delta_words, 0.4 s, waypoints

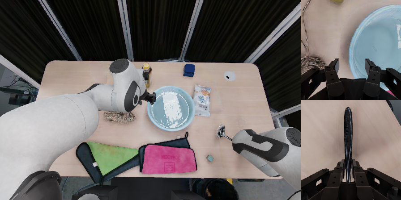R 485 856 83, 3 100 0, -61 2 -79, 13. L -17 773 297, 25 97 -3, 96 -26 -7, 52. Camera 912, 1 93 37, 100 -1 0

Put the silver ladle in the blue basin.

R left 47 up 110 away 26 tipaway 1 ccw 13 tipright 5 close 13 L right 0 tipaway 0 open 1
